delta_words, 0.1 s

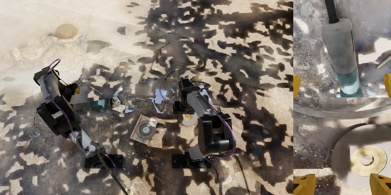R 184 870 362, 1 100 4, 100 -1 -4, 56. L -418 806 412, 15 99 2, 0 -2 100, 93. Camera 926, -2 88 47, 100 2 0

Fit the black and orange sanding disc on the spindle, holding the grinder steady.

R right 2 down 8 near 7 tipnear 3 close 1 L left 3 down 8 away 3 tipnear 2 ccw 9 tipright 4
